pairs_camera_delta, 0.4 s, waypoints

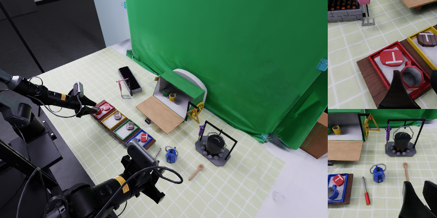R -15 167 493, 59 -6 81, 70 53 -47, 20. L -337 -6 834, 72 23 66, 34 71 -62, 43. Camera 698, 0 -66 -75

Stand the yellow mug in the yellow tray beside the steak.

R: position x=+1 y=+2 z=+2 rotation rx=-0.6 ry=-0.4 rz=+0.2 grip=+1 | L: position x=+149 y=-36 z=-2 rotation rx=-6.3 ry=-9.1 rz=+4.9 grip=+1
